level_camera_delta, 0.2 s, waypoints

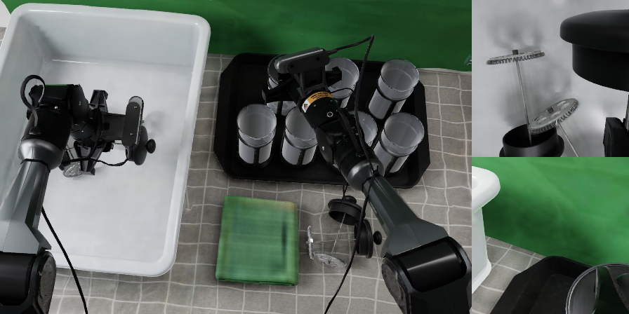R 96 852 584, -30 36 88, 94 0 33, 26. L -232 886 436, 10 98 20, -11 21 -97, 4. Camera 1014, 0 91 42, 100 0 0

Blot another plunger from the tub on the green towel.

R500502500500500500521 L500500500499500500496
